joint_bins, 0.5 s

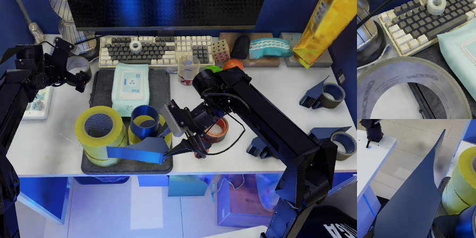R joints 17 103 92 -79 -61 -93, 283 -66 219, -26 84 -48, 95 30 1, 41. L joints -9 135 123 -29 23 22, 621 152 145, 62 -49 -62, -63 -77 -2, 86. Camera -14 -3 858, 49 -15 -86, -20 -98 6

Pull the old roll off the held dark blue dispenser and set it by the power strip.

128 128 128 128 128 128 0 133 165 146 153 117 112 133
